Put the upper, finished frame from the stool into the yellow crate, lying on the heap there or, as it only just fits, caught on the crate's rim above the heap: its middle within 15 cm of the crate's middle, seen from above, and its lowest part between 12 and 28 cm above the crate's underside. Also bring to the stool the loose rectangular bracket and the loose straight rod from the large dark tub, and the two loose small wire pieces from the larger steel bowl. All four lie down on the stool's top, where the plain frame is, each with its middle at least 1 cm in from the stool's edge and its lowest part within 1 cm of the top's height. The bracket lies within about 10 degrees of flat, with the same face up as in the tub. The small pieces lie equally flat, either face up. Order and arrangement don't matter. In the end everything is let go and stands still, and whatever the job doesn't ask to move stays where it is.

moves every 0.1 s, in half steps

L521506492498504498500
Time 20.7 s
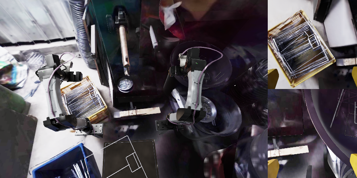C561 R575672375497588547600501504094 L397671366498587549600501502094

L539512484493508497500
L579526465487514497492
L609536447482518493492
L630544428476518493489
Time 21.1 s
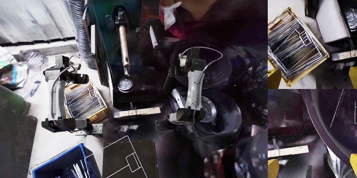C561 R575672375497588547600501504094 L408674364504589546600499492087

L633548421474516493493
L630552416471516496489
L622558411469514498492
L613558403470514502489
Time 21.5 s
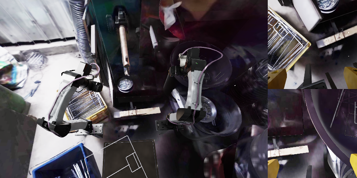C561 R575672375497588547600501504094 L433681353515593533596494474073

L605560396472514504492
L598560392473514508488
L594560391475516507492
L589558387478516511488
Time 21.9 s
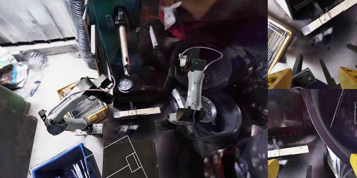C561 R575672375497588547600501504094 L455691333517597515589491455057

L585560386480516512492
L577556378482518514488
L567554370487518515491
L557552363491518516488
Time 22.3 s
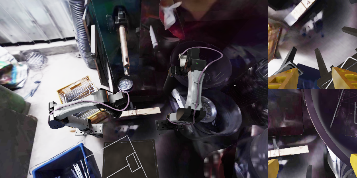C561 R575672375497588547600501504094 L470700312513599504580492440041

L553552360492520518492
L536552360495518517492
L524550358495518515495
L500542353498516511500
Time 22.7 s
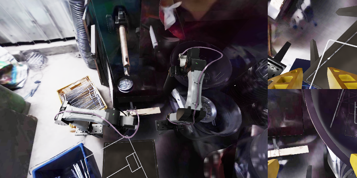C561 R575672375497588547600501504094 L477708287507600500568495427031

L483540350498516509500
L471542349500516508500
L463546350502516510500
L461550353502514510500
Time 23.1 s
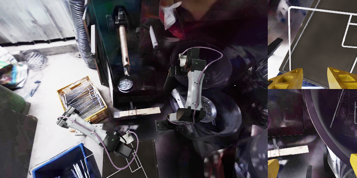C561 R575672375497588547600501504094 L474714260505600498554496416031

L461546353504514509500
L472536367501512506500
L479528378501510504500
L484522415
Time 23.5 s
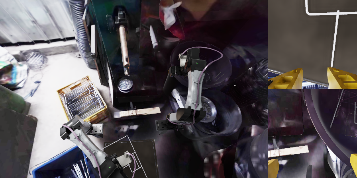C561 R575672375497588547600501504094 L470721237503600498544497410031

L489520445503500505500
L490516471503496505500
L493514485505496505500
L492512491505498505500
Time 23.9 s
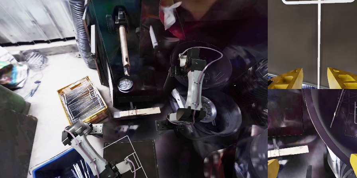C561 R575672375497588547600501504094 L470723231503600498544496411031

L491510494505498505500
L491508498505498505500
L490504502505498505500
L490502502505500505500
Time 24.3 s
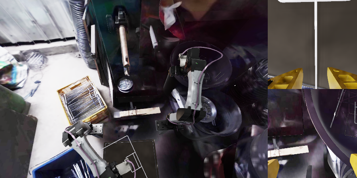C561 R575672375497588547600501504094 L470724230504600497545496411031

L489502504505500505500
L489502504505500505500
L489504504505500505500
L489504504505500505500
L489504506505500505500
L487504507506500507500
L487504507506500507500
L487504507508500507500
L487510507508500507500
L489516504508500507500
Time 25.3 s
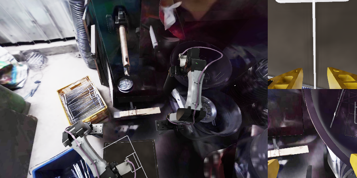C561 R575672375497588547600501504094 L471724230504600497545495411031

L489518504508500507500
L488522502506500507500
L487524505508500507500
L485524505508502507500
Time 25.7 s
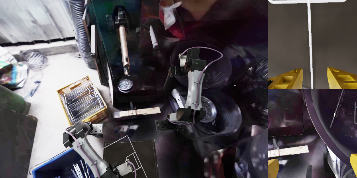C561 R575672375497588547600501504094 L471725228505600496545494411031

L483530508508502509500
L484532510510502508500
L482532510510502508500
L482532510508502509500
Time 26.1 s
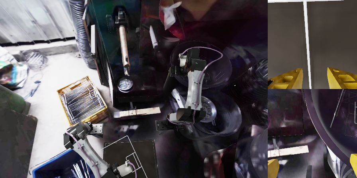C561 R575672375497588547600501504094 L472727228505600496544494411031

L482532510508502509500
L484530510508502509500
L484532510508502509500
L482532512510502508500
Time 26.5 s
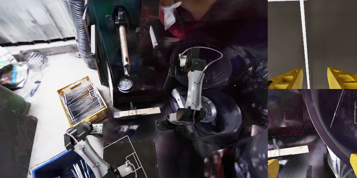C561 R575672375497588547600501504094 L472730227505600496544494411031

L480530512510502508500
L480530512510500508500
L481532514510500508500
L482528514510500508500
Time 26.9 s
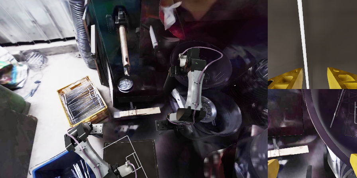C561 R575672375497588547600501504094 L472733227505600496544494410031

L483530516510500508500
L482530514508500509500
L481526516508500509500
L481528516510500508500
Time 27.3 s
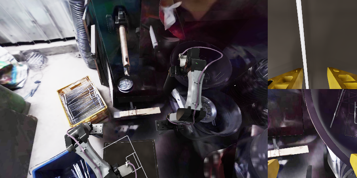C561 R575672375497588547600501504094 L472735227505600496544494410031

L483530516510500508500
L483528516510500508500
L500500500500500500500
hold
L498498502
L496498503
L496496503
L497494505
L497492505
L497492505
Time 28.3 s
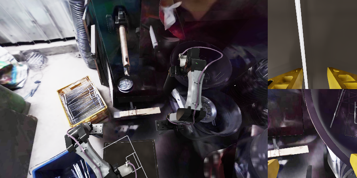C561 R575672375497588547600501504094 L472735227505600496544494410031

L496492503500500502469
L496492503500500500469
L496492503500500500489
L496492503
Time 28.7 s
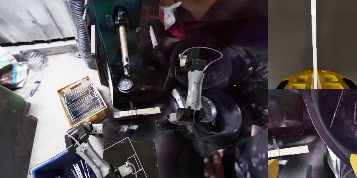C561 R575672375497588547600501504094 L472735226505600495544493410004

L497492505
L497492505
L495492505
L495492505
L495480505
L497468505
L493444508
L490424510
L489434515
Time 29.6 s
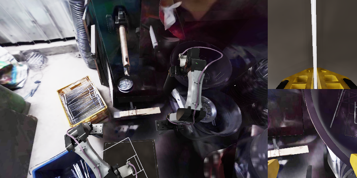C561 R575672375497588547600501504094 L473730225506600494544492410004

L485450517
L485470517
L485478517505500505496
L488478513
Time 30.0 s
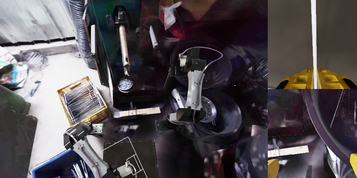C561 R575672375497588547600501504094 L472728226506600495544493410004

L490478510
L492478510
L492480510
L490482510
L492466518502498502496
L496450527503494504496
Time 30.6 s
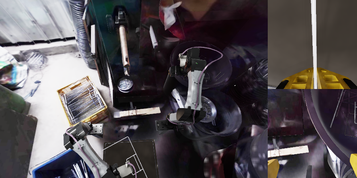C561 R575672375497588547600501504094 L472727227505600495544493410004

L508434558503480504496
L522420587503468504496
L539426629506450507496
L544436650508440511496
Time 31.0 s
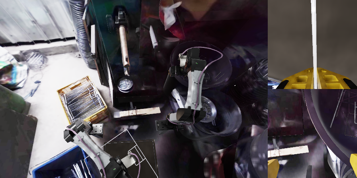C561 R575672375497588547600501504094 L479719239506600496559493420004

L538454664509434512496
L526462666509432512496
L506468666506432511496
L490474668504430509496
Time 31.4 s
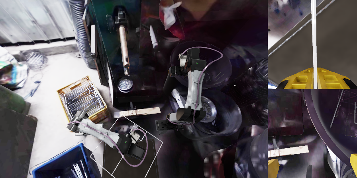C561 R575672375497588547600501504094 L489715264504600499585496447004

L472482669504428509496
L466488669502426510496
L460490662502426510496
L455492656500426510496
